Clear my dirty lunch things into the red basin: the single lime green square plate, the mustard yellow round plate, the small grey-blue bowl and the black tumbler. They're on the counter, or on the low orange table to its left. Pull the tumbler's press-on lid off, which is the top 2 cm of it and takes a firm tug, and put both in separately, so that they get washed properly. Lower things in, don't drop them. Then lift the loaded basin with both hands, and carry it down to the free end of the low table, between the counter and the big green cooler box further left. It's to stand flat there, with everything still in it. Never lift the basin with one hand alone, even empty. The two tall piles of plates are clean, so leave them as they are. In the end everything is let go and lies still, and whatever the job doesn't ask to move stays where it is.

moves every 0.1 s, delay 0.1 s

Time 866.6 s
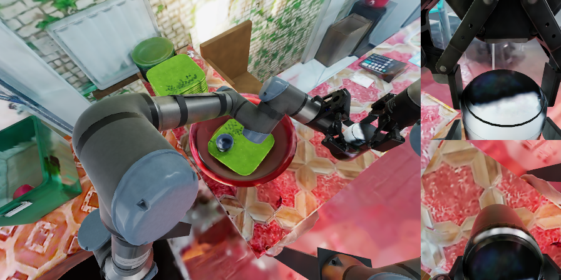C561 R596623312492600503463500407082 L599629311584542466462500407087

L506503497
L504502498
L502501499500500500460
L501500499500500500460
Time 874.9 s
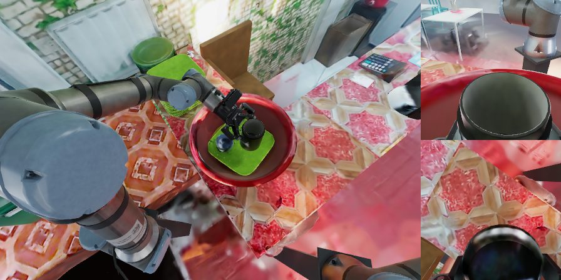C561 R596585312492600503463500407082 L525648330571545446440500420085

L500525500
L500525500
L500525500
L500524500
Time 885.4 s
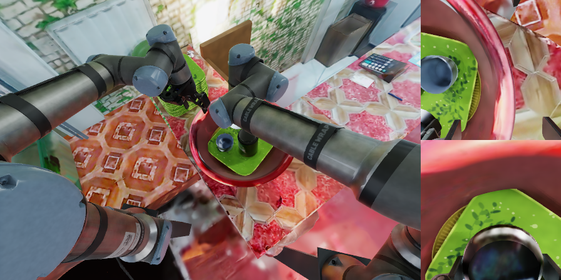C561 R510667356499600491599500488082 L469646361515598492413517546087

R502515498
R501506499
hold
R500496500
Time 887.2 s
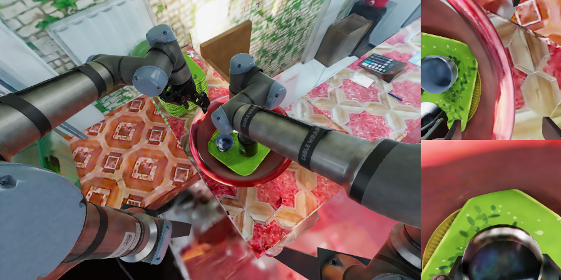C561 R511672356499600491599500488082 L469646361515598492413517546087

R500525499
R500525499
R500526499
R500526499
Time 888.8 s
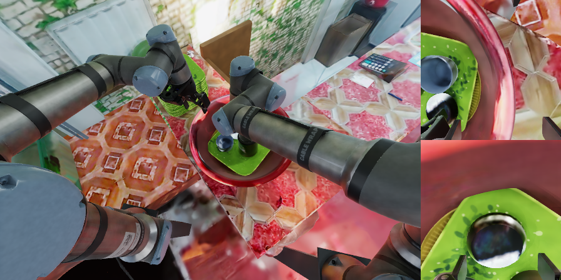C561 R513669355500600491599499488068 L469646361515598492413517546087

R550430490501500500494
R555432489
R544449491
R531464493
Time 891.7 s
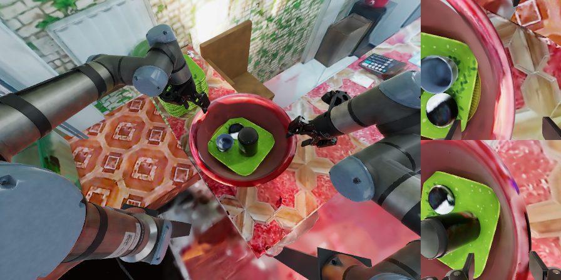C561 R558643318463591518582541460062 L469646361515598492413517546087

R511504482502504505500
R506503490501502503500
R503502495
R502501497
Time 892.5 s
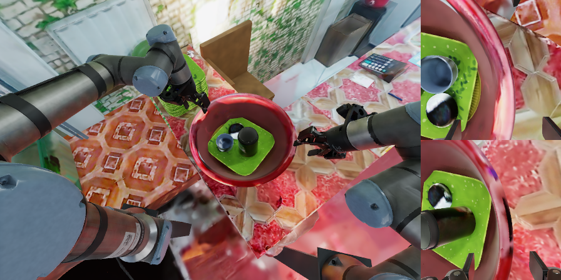C561 R561644313459589521579546458062 L469646361515598492413517546087

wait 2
R499505500 L500504500500500500490
R499511500 L500509499500500500490
R498517500 L501514499500500500482
R496521501 L501517499500500500482
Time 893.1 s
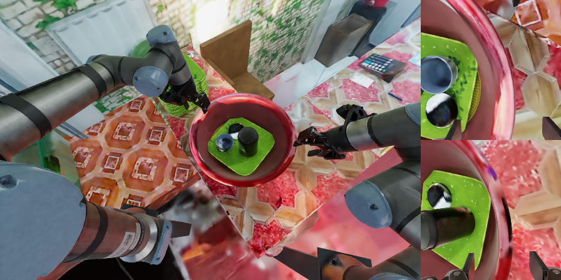C561 R561645313459589521579546458062 L469647361515598492413517546080

R494522502 L502518498500500500485
R493522503 L502518498500500500487
R494517503 L502515499500500500493
R493516503 L502514499500500500493
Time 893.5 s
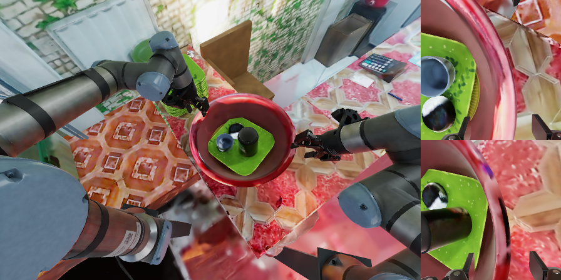C561 R559651314459589521579546458062 L470652361515598492413517546065

R493515503 L502513499
R494514503 L502512499
R494513503 L502512499
R494513503 L502512499
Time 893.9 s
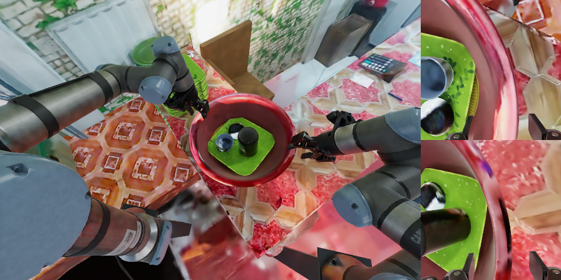C561 R558653314459589521579546458062 L470654361515598492413517546062

R494512502 L502511499
R495511502 L502510499
R495510502 L501509499
R495510502 L501508499
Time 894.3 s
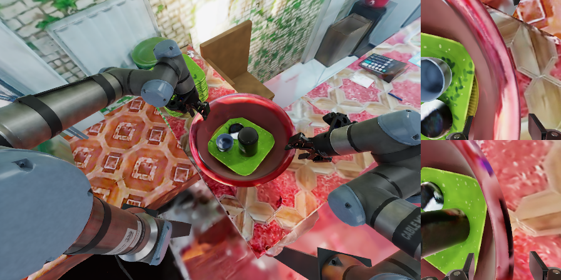C561 R557656315459589521579546458062 L471657360515598492413517546062

R496509502 L501508499
R496509502 L501507499
R496508501 L502507500
R497507501 L502506500
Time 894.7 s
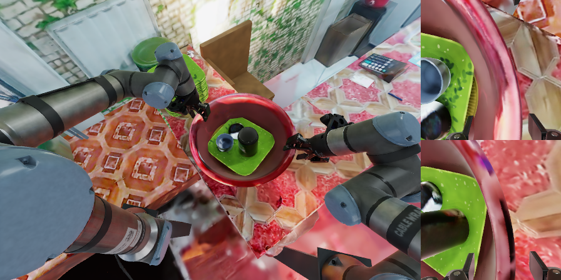C561 R556658315459589521579546458062 L471659360515598492413517546062

R497506501 L501505500
R498505501 L501505500
R498505501 L501504500
R498505501 L501504500
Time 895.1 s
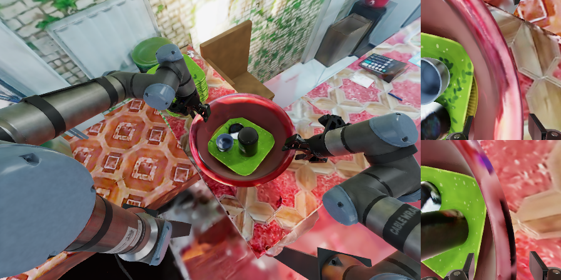C561 R555659316459589521579546458062 L471660360515599492413517546062

R498505501 L501504500
R497505501 L501504499
R497504501 L501504499
R497504501 L501504499
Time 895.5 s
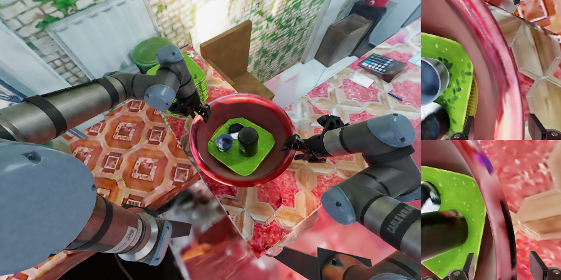C561 R555660316459589521579546458062 L471661360515599492413517546062

R498504501 L501504500
R498505501 L501504500
R498505500 L501504500
R498505500 L501503500
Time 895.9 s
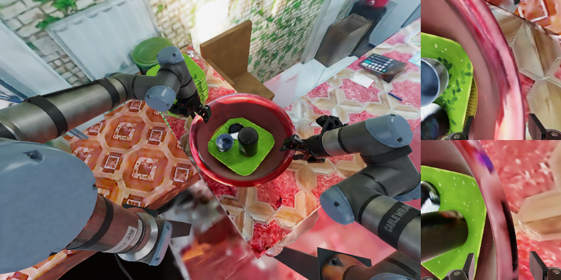C561 R555661316459589521579546458062 L471661360515599492413517546062

R498504500 L501503500
R499503500500500499460 L501502500500500500460
R499501500500500499460 L501501500500500500460
R499501500500500499460 L500500500500500500460
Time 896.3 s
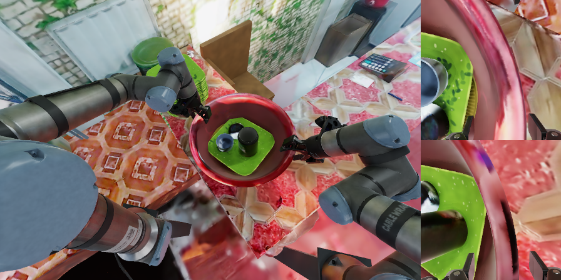C561 R554662316460589521579546458062 L471662360515599492413517546062

hold
R500500500500500500460 L500500500500500500460
R500500500500500500463 L500500500500500500463
R500500500500500500476 L500500500500500500477
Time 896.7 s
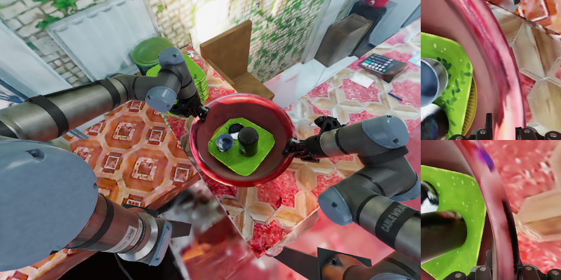C561 R554662316460589521579545458018 L471662360515599492413517546022

R500500500500500500478 L500500500500500500478
R500500500500500500485 L500500500500500500479
R500500500500500500487 L500500500500500500479
R500500500500500500487 L500500500500500500479
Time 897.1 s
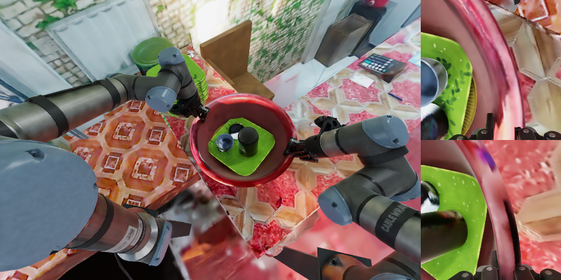C561 R554662316460589521579545458013 L471662360515598492413517546021

R500497500500500500487 L500498500
R500495500 L500495500
R498489499 L498489499
R496484499 L496484499
R489476498 L489476497
R483471497 L482472496
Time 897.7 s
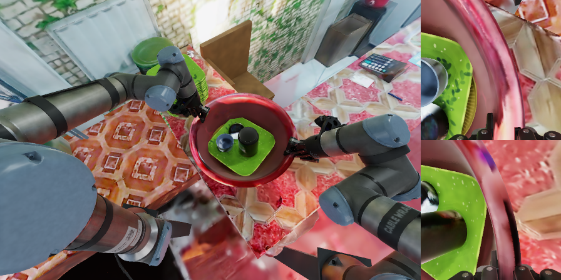C561 R554660316461589521579545458013 L471660359515598491413517546021

R475466495 L475467494
R470463494500499501490 L469464493
R466461494 L465462492
R463460494 L463460492
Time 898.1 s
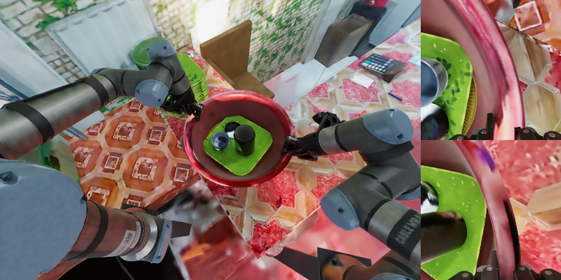C561 R548652314460589521579545458013 L465652358515598491413518546021

R462460495 L461460493
R460460495 L460460493501499500490
R460460496 L459461494
R459461496501499500490 L458462494
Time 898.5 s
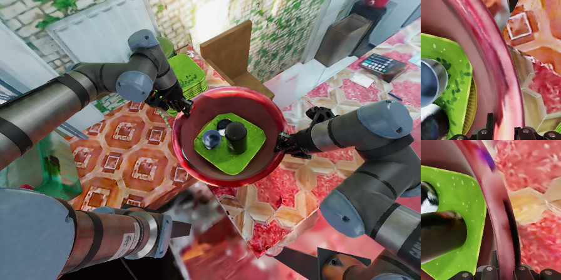C561 R538642313460589520579545459013 L454642356515598492413517545021

R458461497 L457463495
R457462498 L457463496
R457463499 L456464497500499500490
R456463500501499501490 L455465497
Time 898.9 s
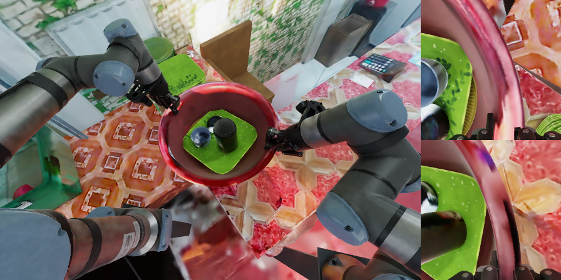C561 R528634312460590520580544459013 L444634354516598492412518545021

R456464501 L455466498
R455466502500498501490 L454467499500498500490
R460471503 L459471500
R466476503 L465476501
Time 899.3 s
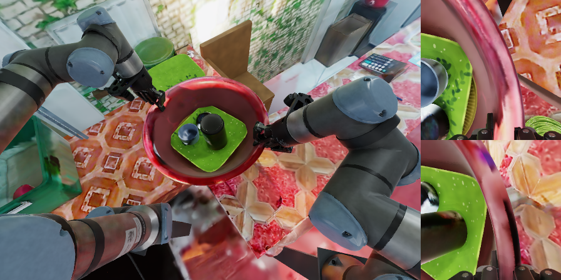C561 R518626313460589520580545460013 L434626354516598492412518544021

R471480503 L470480501
R474483503 L474483501
R479486502 L479486501
R480487503 L480487502
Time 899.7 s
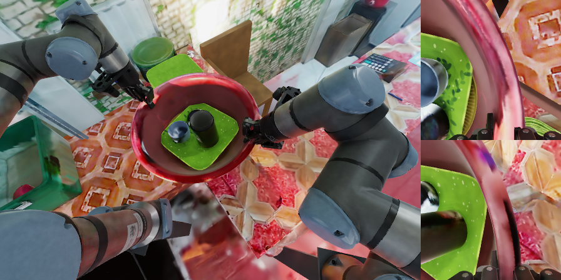C561 R511622313460589519580545461013 L427623354516598492412518543021

R480487503 L480487502
R479487503 L479487502
R478487504 L478487502
R481488503 L480488502
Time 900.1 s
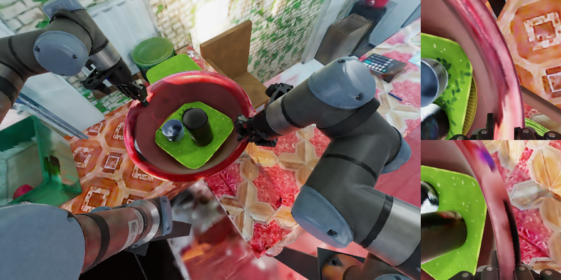C561 R507620314460589519580545461013 L422620355516598492412518543021

R480489504 L480489502
R480489504501499500490 L480489502
R479489504 L479489502501499500490
R478488505 L478489502
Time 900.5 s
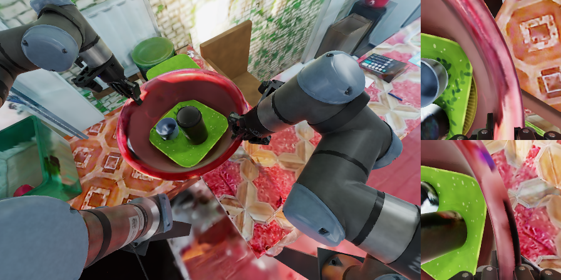C561 R502618315460589519581545461013 L418618355516598492411518543021

R480489504 L480490502
R480490505 L480490503
R479490505 L479490503
R478490505 L478490503
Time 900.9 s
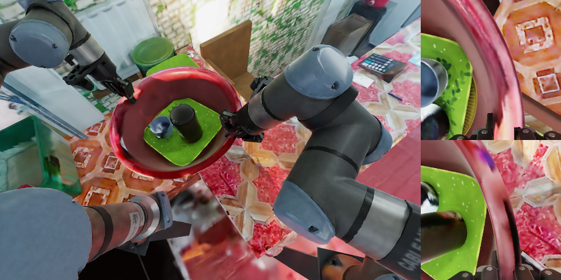C561 R497616316460590520581545462013 L413616356516598492411518542021

R477490505500499501490 L477491504
R480491505 L480492503500499500490
R480491505 L479493504
R479492506 L479493504
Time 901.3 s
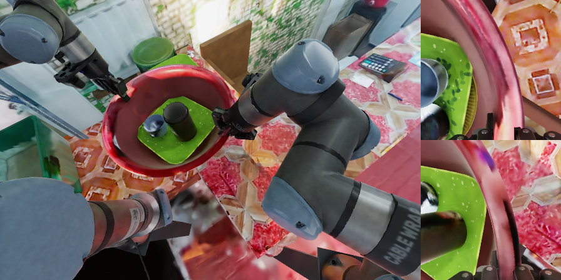C561 R493614317460589519581545462013 L408614356516598493411518542021

R478492506 L478493504
R477492506 L477493505
R479493506 L479494504
R479493506 L479494504
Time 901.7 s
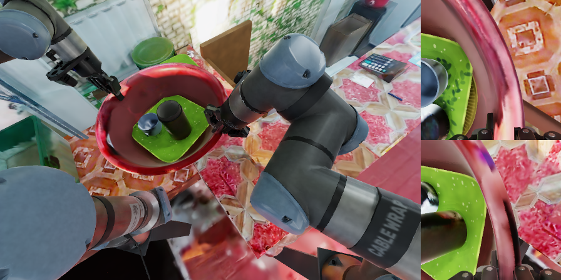C561 R488613318460589519581545462013 L403613357516598492411518542021

R478494506500499501490 L478495505500499501490
R477494507 L477495505
R477494507 L476495505
R479494506 L479496505
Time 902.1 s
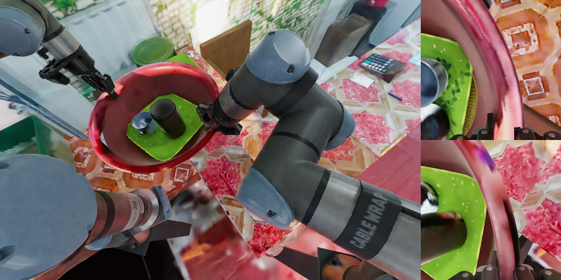C561 R483612320459589519581545462013 L397612358516598492411517541021

R479495507 L479496505
R478495507 L478497505
R477496508500499500490 L477497505500499500490
R476496508 L476498506
